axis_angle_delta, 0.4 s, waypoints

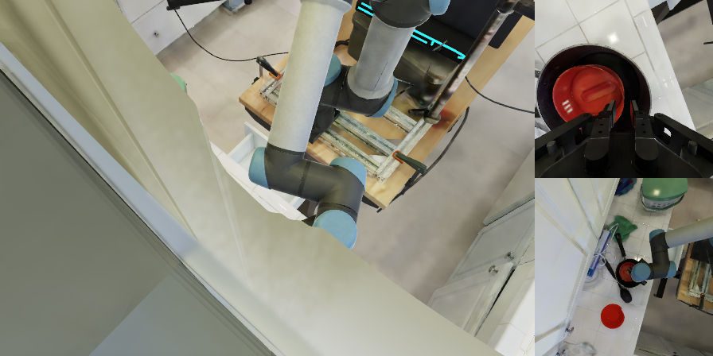R 386 315 116, 0 0 -100, -90 43 0, 22. Camera 603 352 1027, -32 -28 -91, -66 75 0

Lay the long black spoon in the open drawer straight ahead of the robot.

position: 0.6 3.5 3.0; rotation: 0.00 -0.01 -1.00 30.7; gripper: 6.4
